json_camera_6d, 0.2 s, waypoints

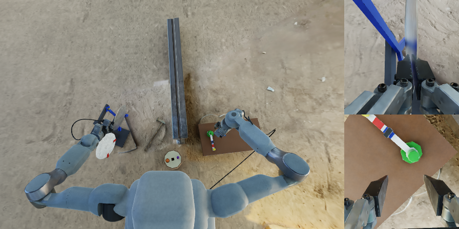R 330 117 1253, -5 30 95, -76 -63 16, 48. L -444 59 1336, 20 -37 90, 93 36 -6, 3. Camera 1516, -1 -36 -93
{"right": {"position": [0.330, 0.117, 1.253], "rotation": [-0.649, 0.715, -0.260, -0.759, -0.631, 0.161], "gripper": 0.048}, "left": {"position": [-0.444, 0.059, 1.336], "rotation": [0.302, -0.855, -0.421, 0.931, 0.359, -0.062], "gripper": 0.003}}

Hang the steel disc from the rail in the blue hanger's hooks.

{"right": {"position": [0.330, 0.117, 1.254], "rotation": [-0.652, 0.712, -0.261, -0.757, -0.631, 0.167], "gripper": 0.048}, "left": {"position": [-0.447, 0.067, 1.350], "rotation": [0.287, -0.864, -0.414, 0.935, 0.346, -0.074], "gripper": 0.000}}
